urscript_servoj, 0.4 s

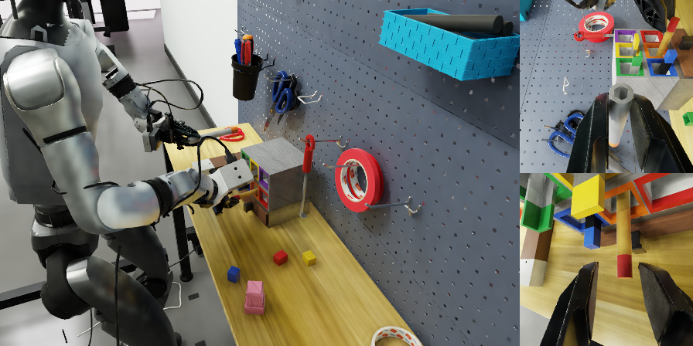R joints -27 -23 43 6 70 20 -17, 277 8 75, 57 56 -60, 24 -82 -52, 31. L joints -11 66 -54 15 53 -16 61, 218 144 150, 67 -74 0, -1 -1 -100, 15. Camera 162 -711 605, 20 81 -55, 97 -24 0
servoj([-0.4690, -0.3979, 0.7431, 0.1024, 1.2238, 0.3547, -0.3051]) # right
rq_move(158) # right
servoj([-0.1929, 1.1448, -0.9429, 0.2541, 0.9286, -0.2839, 1.0718]) # left
rq_move(209) # left

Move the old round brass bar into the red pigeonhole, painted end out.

servoj([-0.5137, -0.3394, 0.7657, 0.2396, 1.1824, 0.3242, -0.2640]) # right
rq_move(178) # right
rq_move(255) # left
